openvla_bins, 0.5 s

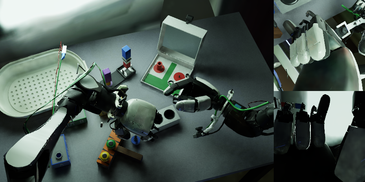R 102 22 950, -70 -29 -65, 44 54 -72, 44, tips 41 108 70, 45 38 75, 24 75 5, 38 73 -10, 51 70 -25. L -4 137 1026, -7 85 52, 99 14 -9, 29, tips 35 -96 75, 37 -41 78, 22 -73 12, 37 -72 -1, 51 -71 -14. Camera 1008, 0 -50 -87

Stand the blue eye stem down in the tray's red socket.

128 128 128 128 128 128 129 128 128 128 128 128 128 128 128 128 128 128 128 128 128 128 127 131 133 127 127 129 68 128 128 128 128 128 128 128 128 128 128 128 128 128 128 128
